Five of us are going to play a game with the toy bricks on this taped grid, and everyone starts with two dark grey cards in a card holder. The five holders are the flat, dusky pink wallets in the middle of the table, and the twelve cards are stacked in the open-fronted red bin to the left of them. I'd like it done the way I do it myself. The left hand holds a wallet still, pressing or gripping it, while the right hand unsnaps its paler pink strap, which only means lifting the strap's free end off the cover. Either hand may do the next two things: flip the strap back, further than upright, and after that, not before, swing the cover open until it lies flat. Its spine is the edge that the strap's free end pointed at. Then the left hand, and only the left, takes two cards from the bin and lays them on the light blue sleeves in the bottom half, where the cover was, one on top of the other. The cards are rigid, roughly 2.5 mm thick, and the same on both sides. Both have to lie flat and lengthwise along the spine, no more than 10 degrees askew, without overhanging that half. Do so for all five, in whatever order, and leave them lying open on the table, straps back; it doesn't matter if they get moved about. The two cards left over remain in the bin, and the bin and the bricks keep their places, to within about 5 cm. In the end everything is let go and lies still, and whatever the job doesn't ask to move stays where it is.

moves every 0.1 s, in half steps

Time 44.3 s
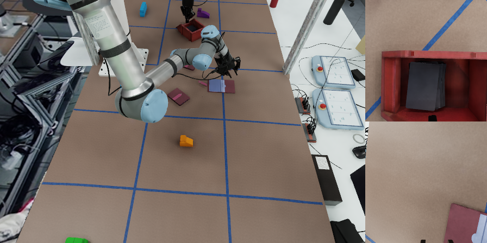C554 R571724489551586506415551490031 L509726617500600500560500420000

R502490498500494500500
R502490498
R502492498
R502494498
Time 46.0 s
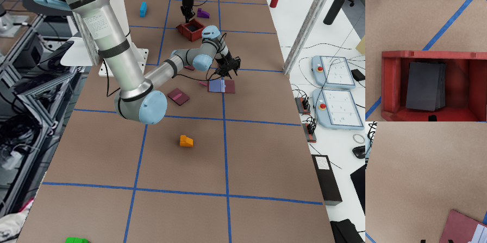C554 R570724486549587506417549474031 L509726617500600500560500420000

R483510453466448506500
R481510447464442508500
R479510443462436508500
R476510441461432510500
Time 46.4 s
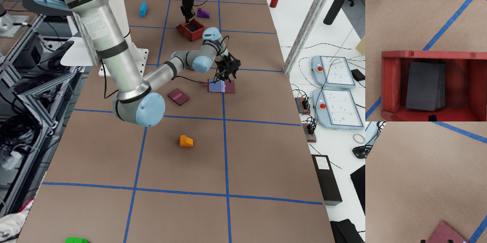C554 R568725480545589504424541449031 L509726617500600500560500420000

R474510439461430510500
R472510438461428510500
R470508438463428512500
R470508438465426512500
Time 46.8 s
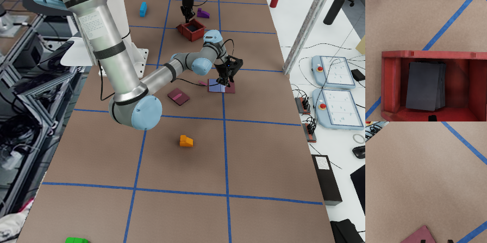C554 R565726473540592502442527423031 L509726617500600500560500420000

R470508440465428512500
R470506442467430512500
R471506446471432512500
R473504450473436512500
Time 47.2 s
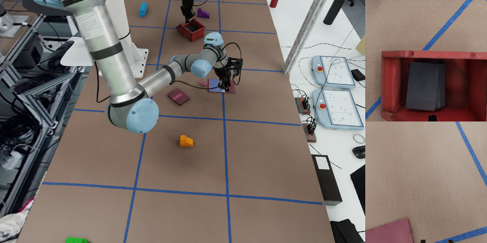C554 R561727466535594501467513406031 L509726617500600500560500420000

R475504453477442511500
R477502457481448509500
R480502463483456509500
R484502471486464507500
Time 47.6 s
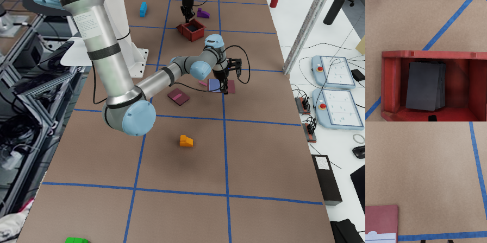C554 R558727461531595500489503401031 L509726617500600500560500420000

R489502479490474505500
R493500486494484502500
R498500492496492502500
R500500494
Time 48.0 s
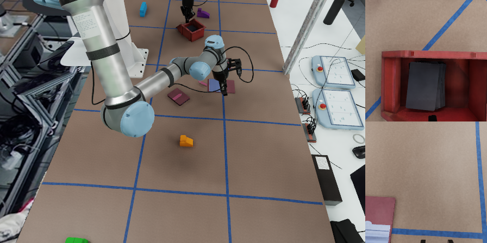C554 R557727459529596499497500400031 L509726617500600500560500420000

hold
hold
hold
hold
hold
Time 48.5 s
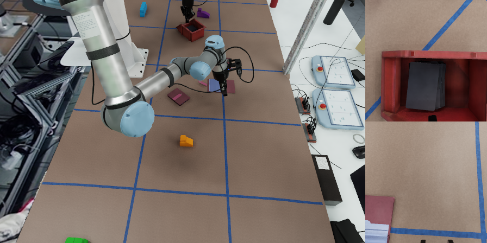C554 R557727459529596499498500400031 L509726617500600500560500420000

L507504510500500500535
L511508519500502500535
L513510523502502500535
L518516531502502500535
